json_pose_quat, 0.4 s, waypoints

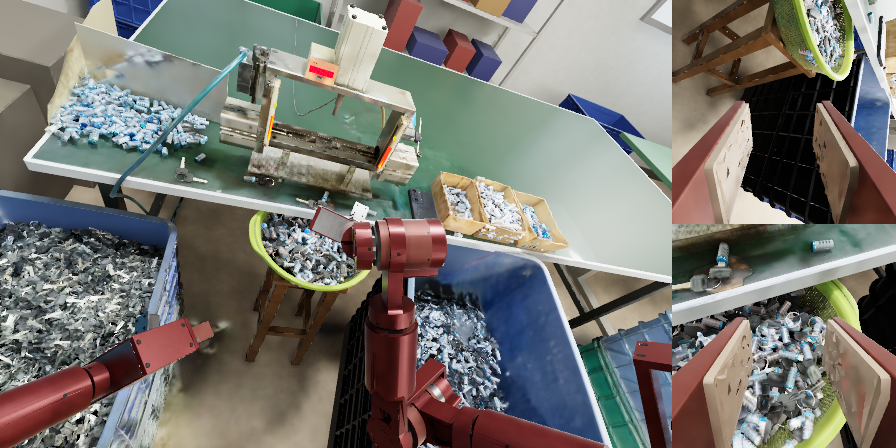R 618 -396 98, 49 -51 -71, -72 -69 0, 30. L 528 -75 61, 25 -77 -59, -13 -63 77, 28. Base. Head -34 56. Camera 349 -36 583, 44 -52 -74, -47 -83 31
{"right": {"position": [0.618, -0.396, 0.098], "rotation": [0.149, 0.849, -0.365, 0.352], "gripper": 0.030}, "left": {"position": [0.528, -0.075, 0.061], "rotation": [0.432, 0.890, -0.005, 0.145], "gripper": 0.028}, "base": [0.000, 0.000, 0.000], "head": [-0.594, 0.975]}

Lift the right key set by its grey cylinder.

{"right": {"gripper": 0.029}, "left": {"gripper": 0.027}, "base": [0.017, -0.009, 0.017], "head": [-0.593, 0.975]}
